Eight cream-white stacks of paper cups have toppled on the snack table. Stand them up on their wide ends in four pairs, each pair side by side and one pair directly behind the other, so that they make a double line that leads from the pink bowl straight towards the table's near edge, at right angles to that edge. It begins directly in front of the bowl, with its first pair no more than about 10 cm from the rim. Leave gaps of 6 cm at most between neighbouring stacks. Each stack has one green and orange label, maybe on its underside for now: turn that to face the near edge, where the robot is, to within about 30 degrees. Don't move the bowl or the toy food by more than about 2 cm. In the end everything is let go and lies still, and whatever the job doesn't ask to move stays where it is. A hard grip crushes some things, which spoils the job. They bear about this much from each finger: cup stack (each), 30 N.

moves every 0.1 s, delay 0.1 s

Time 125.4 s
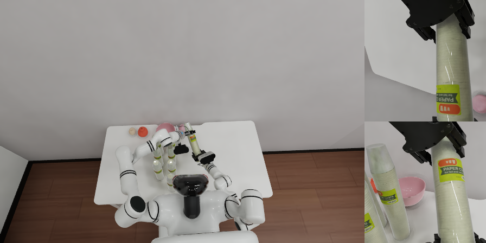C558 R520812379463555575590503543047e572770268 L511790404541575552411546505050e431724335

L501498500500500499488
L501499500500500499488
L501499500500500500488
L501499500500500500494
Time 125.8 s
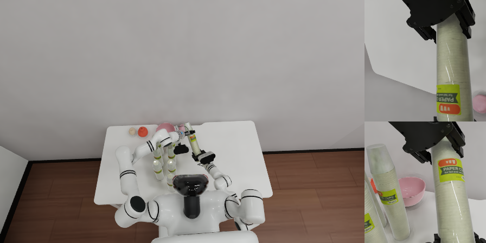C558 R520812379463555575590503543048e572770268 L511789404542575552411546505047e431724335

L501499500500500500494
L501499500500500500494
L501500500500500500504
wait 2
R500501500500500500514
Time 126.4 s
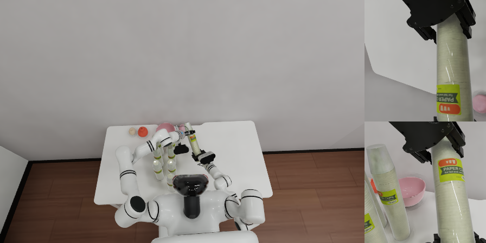C558 R520811379463555575590503543049e572770268 L512789404542575552411546505047e431724335

R500501500500500500512
R500501500500500500508
L498501500
L498501500
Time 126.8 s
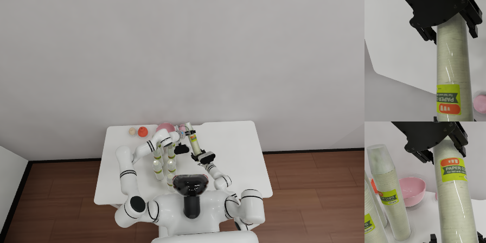C558 R520812379463555575590504543059e573770267 L512789404542575551412546505047e431724335

L498501500
L498501500
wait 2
R503495494
R506491487
R510486481
R512485478
R511485481 L494494504502500501500
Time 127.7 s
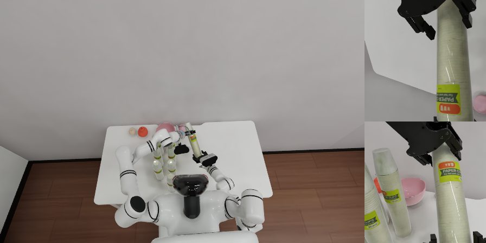C558 R523806372463555575590503543059e576768263 L512789404542575551412546505047e431723335

R509486485499499500500e505494486 L489488508504501502500
R510487495498497502500e516498504 L483480512506501504500
R513487505496496503500 L480475513507501505500
R511491506498497501500 L487482509505501504500
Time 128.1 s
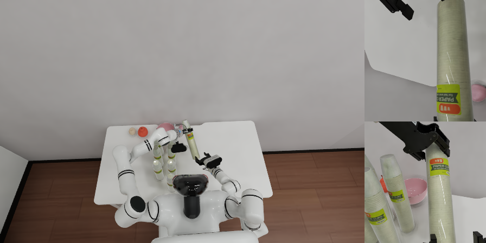C558 R527802369458557571588508546059e581766261 L505783408539573556409541509047e427720334

R507493502501498501500 L488479504505501503500
R507498498502498503500 L486472502505503503500
R510498499502499502500 L484470504506502503500
R504499498501501499500 L486470498504502503500
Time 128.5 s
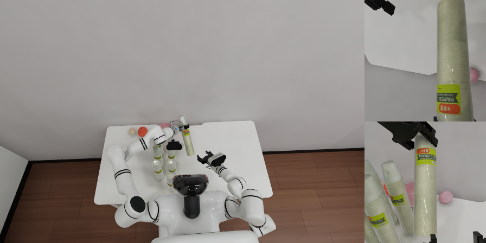C558 R529800370454554571587509549059e587765263 L499773409536571560408535514047e423714333

R495495498501503498500e484504494 L491468491503503502500
R489492497501504498500 L490465490503503501500
R493495498 L494478493
R494492499500502500500 L495479491501502500500
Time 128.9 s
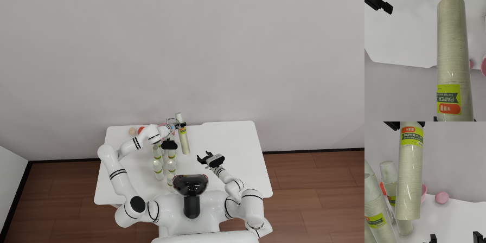C558 R527798369459554573589506546059e582766261 L496762406537570561407533518047e417706331

R495490500500502498500 L496474484500503500500
R491485500501502498500 L494467483501503500500
R495490499 L496479490
R498496499 L496480488501503500500
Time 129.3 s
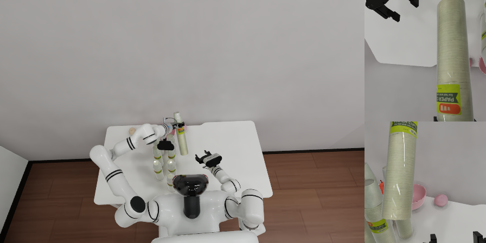C558 R525793369462554575590503544059e576767261 L494752400539570560408533522047e413700327

L495476480500504499500
L493470479501503499500
L495481487
L494483485501503500500
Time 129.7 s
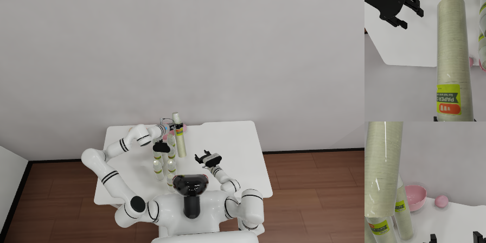C558 R525794369462555575590503543059e576768261 L492743393542569559409533526047e408694323

L492479478500505499500
L490474476501505499500
L493483485
L491486484501503500500
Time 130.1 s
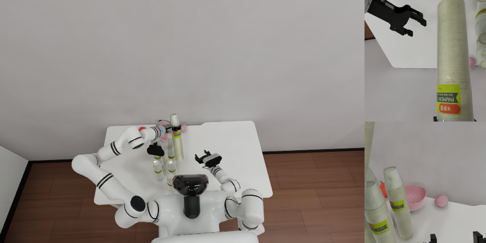C558 R525794369462555575590503543059e576767261 L489734384546568557411533532048e403690316

L488483477501505500500
Re505500503 L485480474502505500500
Re505500503 L490488484
L488491484501503500500
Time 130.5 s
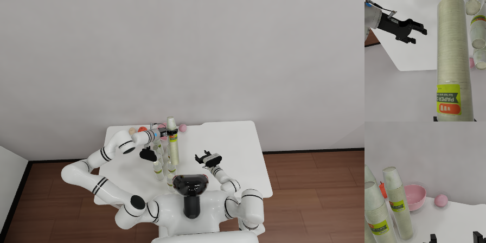C558 R525794369462555575590503543059e576767261 L485728375549567555413532538048e397687306

L484489476503506500500
L479488474503505500500
L485493484
L484497484502503500500
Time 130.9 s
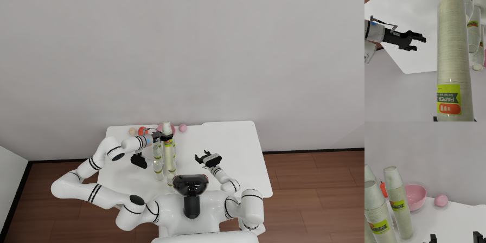C558 R525794369462555575590503543059e577767261 L479724366553566554416530545048e391689295

L480497476505507500500
L475500473504506500500
L484500483502503499500
L485504484503504499500
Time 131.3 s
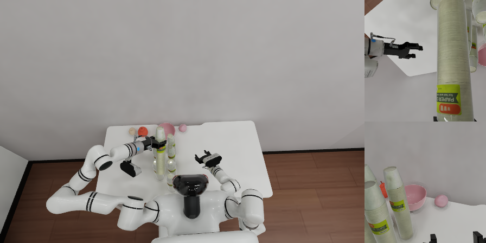C558 R525794369462555575590503543059e577767261 L471723357557563553420526554048e387699285

L481507478506507500500
L477510474506507499500
L486506483503504498500
L488511486503504498500
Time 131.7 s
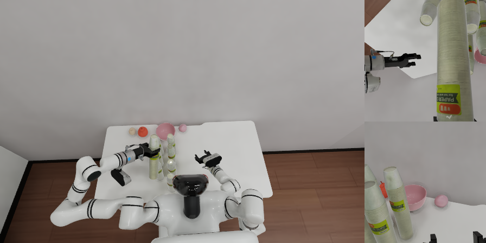C558 R525794369462555575590503543059e577767261 L464726348561559553426521563048e387715276

L485517482507507498500
L482522478507507497500
L490512487503503497500
L494515490503502497500
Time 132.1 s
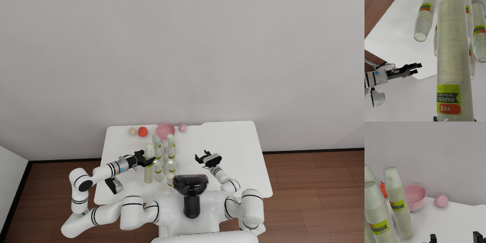C558 R525794369462555575590503543059e577767261 L458733341566554552432515572048e392731268

L493524488506505497500
L491531485506505496500
L495518491503503496500
L498520493502502496500
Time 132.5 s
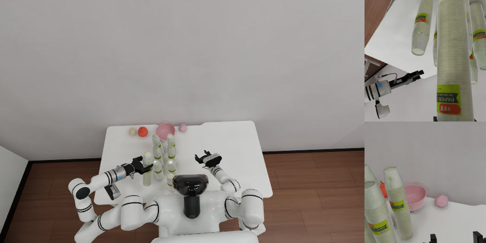C558 R525794369462555575590503543059e577767261 L456743336571549551437510577048e401745262

L499528493505504497500
L499534491504504495500e536533492
L500520494503503496500e524521496
L503520496502502496500
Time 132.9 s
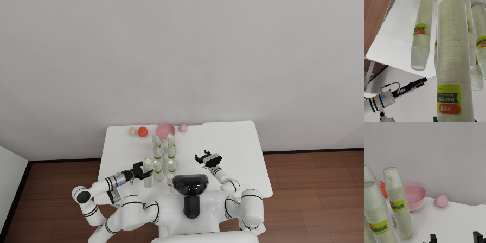C558 R525794369462555575590503543059e577767261 L455754333575543550442506582048e412755259

L503529495504503496500
L504534494503504495500
L503521496501502495500
L504521497502501495500e512503490
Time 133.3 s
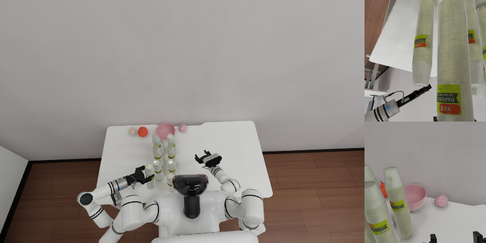C558 R525794369462555575590503543059e577767261 L456766331579538548447504584048e420760257

L504529497504503496500e513503489
L504534496502502495500
L504520498501501496500
L505520498501501496500
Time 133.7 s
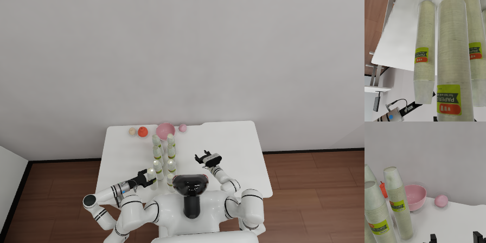C558 R525794369462555575590503543059e577767261 L457777330582532547450502586048e425762255

L505528498503503497500e502500497
L506527498501502496500e499498497
L502524499500500497500
L502522499501501498500
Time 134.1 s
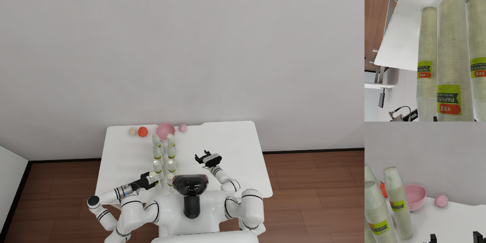C558 R525794369462555575590503543059e577767261 L458788329584528546452500588048e426762255

L503518500
L503511501
L502509501
L502509501e495498500
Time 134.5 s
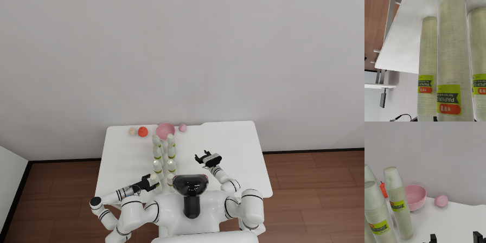C558 R525794369462555575590503543059e577767261 L459794329585527545453500588048e426763256

L502508501e495497499
L500506501
L500506501
L500507501
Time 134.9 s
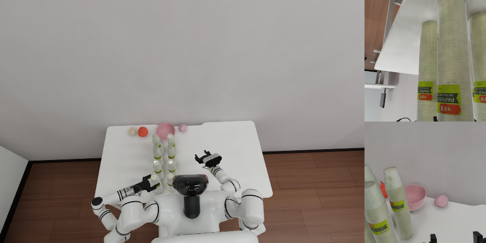C558 R525794369462555575590503543059e577767261 L459798329585527545453500588048e425762256

L501506501
L501503501
hold
hold
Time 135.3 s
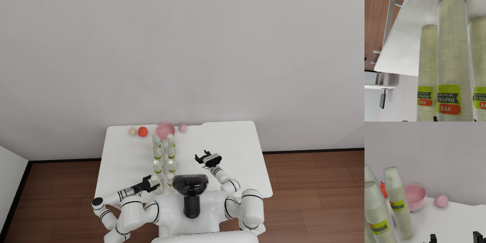C558 R525794369462555575590503543059e577767261 L459800329585527545453500588048e425763257

hold
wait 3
L501499500500500499514
L500499500500500499513
L500500500500500500509
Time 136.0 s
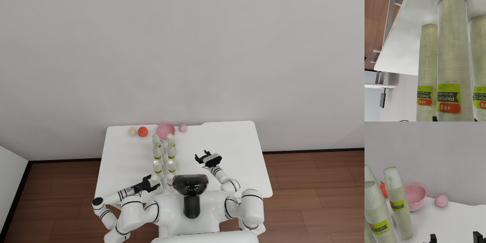C558 R525794369462555575590503543059e577767261 L459799329585526545453500588058e425763257

hold
hold
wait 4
L494498497
L487496494
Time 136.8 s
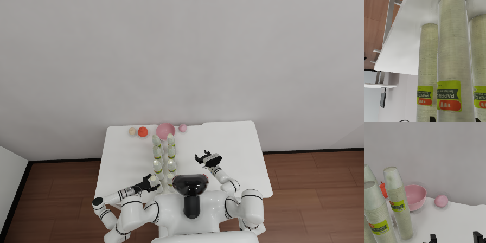C558 R525794369462555575590503543059e577767261 L459799329585526545453500588059e424762257

L479494491
L476493489
L476493489
L476493489
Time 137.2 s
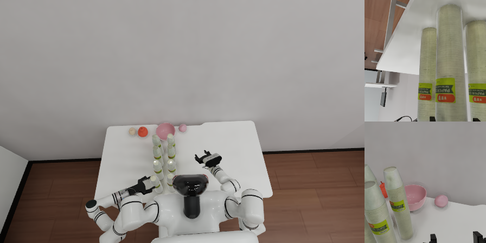C558 R525794369462555575590503543059e577767261 L451797324585526545453500588059e419760257

L480495495499500500500
L483497500497500500500
L484499507495500500500e480489509
L484501511494500501500e480488512
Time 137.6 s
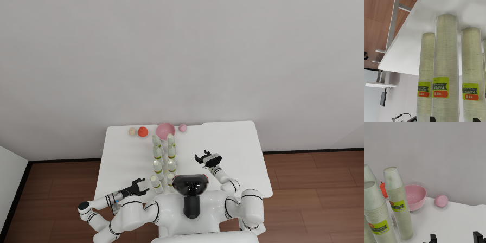C558 R525794369462555575590503543059e577767261 L443796323585528544453505588059e414756258

L489501509495500501500
L492500507496500501500
L492501507496500501500
L491501507497501501500
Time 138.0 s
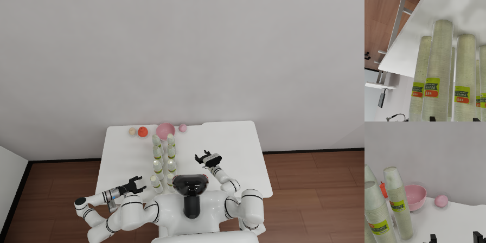C558 R525794369462555575590503543059e577767261 L439796326585532542453511587059e409754262

L493501506497501500500
L494500505498500500500
L494500504498500501500
L494500505497500501500
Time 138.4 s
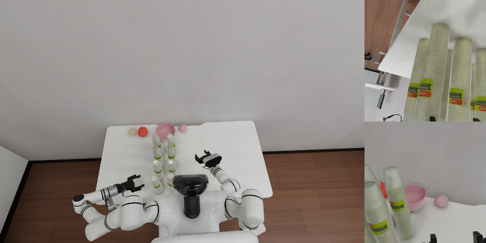C558 R525794369462555575590503543059e577767261 L437797328585533541453514587059e406752265

L495500504
L497500502
hold
hold
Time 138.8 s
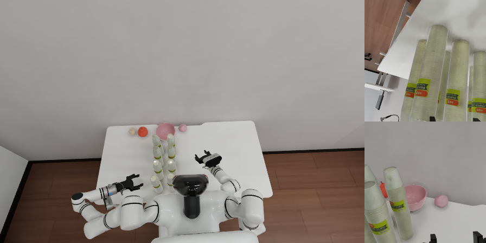C558 R525794369462555575590503543059e577767261 L435797329585534541452516586059e405752266

hold
hold
hold
hold
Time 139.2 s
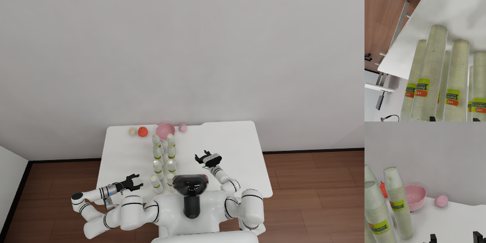C558 R525794369462555575590503543059e577767261 L435797329585534540452516587059e405751266

hold
hold
hold
hold
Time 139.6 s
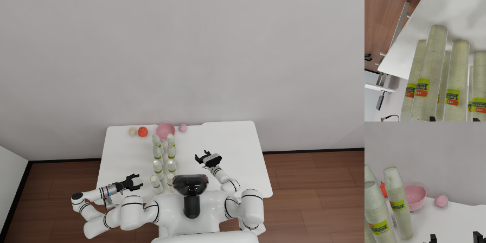C558 R525794369462555575590503543059e577767261 L435797329585534540453516587059e405751266

hold
hold
hold
hold
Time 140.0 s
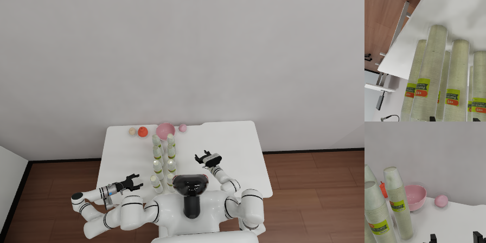C558 R525794369462555575590503543059e577767261 L435797329585534540453516587059e405751266

done
